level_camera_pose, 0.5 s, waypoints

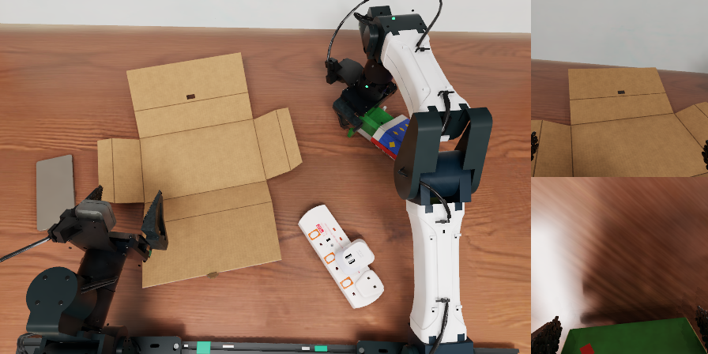R 200 712 456, -5 100 1, 73 3 68, 86. L -224 560 200, 15 11 98, 99 -9 -14, 103. Camera 750, -1 92 39, 100 1 0
R550678364495600501573503568086 L444640300515511598599491486103

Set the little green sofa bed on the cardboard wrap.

R550672365495600505573500569045
